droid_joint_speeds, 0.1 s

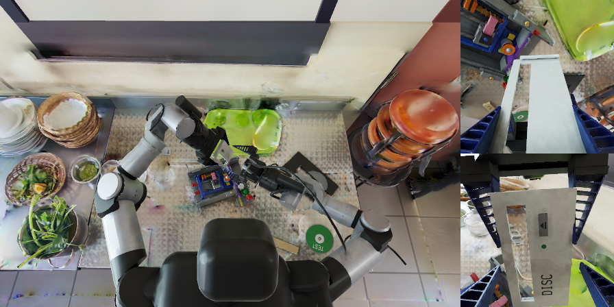R joints -51 -67 62 -112 -63 -5 -101, 460 -14 216, 51 85 -12, 84 -47 25, 95. L joints -87 43 -47 -68 100 87 -12, 465 14 242, 2 -46 -89, 83 -48 27, 85. Camera 44 -2 1171, 41 -2 -91, 0 -100 2

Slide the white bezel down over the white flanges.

[-0.08, -0.77, 0.42, -0.36, 0.21, -0.57, 0.38, 0.08, 0.00, 0.00, 0.00, 0.00, 0.00, 0.00, 0.00, 0.57]
